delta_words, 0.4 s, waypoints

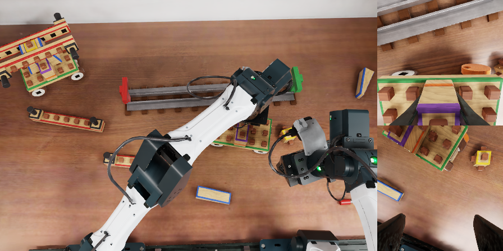R 245 717 178, -24 93 27, 93 14 34, 77. L 147 792 326, 8 98 19, 98 -4 -19, 31. Camera 898, -1 94 35, 100 1 0

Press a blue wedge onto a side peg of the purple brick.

R right 0 open 1 L left 11 down 7 away 1 tipaway 1 ccw 1 tipleft 3 close 31
